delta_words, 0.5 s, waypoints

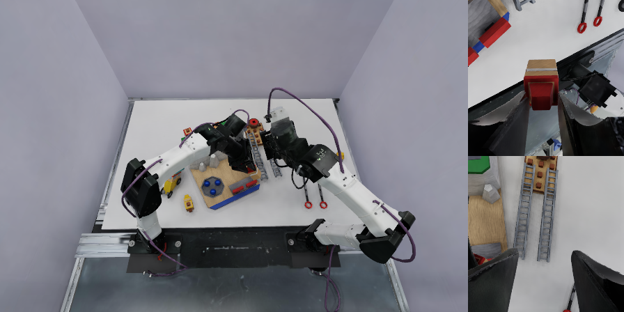R 154 663 448, -15 54 83, 93 -21 30, 52. L 69 769 408, 59 80 8, 81 -59 2, 30. Camera 950, 1 86 51, 100 -1 0

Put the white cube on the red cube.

R left 16 down 31 near 59 tipaway 11 cw 1 tipright 15 L left 1 away 5 tipnear 4 ccw 4 tipright 3 close 13
